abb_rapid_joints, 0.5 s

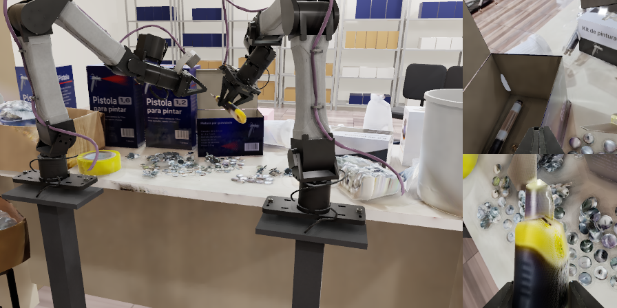R joints 30 101 83 -50 -31 -12, 306 -33 195, 2 61 -79, 74 -54 -40, 27. L joints -27 84 44 20 20 18, 363 57 227, 63 -71 -32, -78 -61 -17, 0. Camera -741 -349 392, 92 26 -30, 27 -96 0
T_ROB_R: MoveAbsJ [30.0,100.8,83.0,-50.1,-31.5,-11.7], vmax, fine, tool0;
T_ROB_R: g_MoveTo 26.8;
T_ROB_L: MoveAbsJ [-27.0,84.1,44.3,19.9,20.2,17.6], vmax, fine, tool0;
T_ROB_L: g_MoveTo 0.0;

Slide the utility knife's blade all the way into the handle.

T_ROB_R: MoveAbsJ [29.9,101.2,83.2,-50.7,-31.1,-11.9], vmax, fine, tool0;
T_ROB_R: g_MoveTo 16.1;
T_ROB_L: MoveAbsJ [-33.5,86.7,43.0,24.2,14.7,15.9], vmax, fine, tool0;
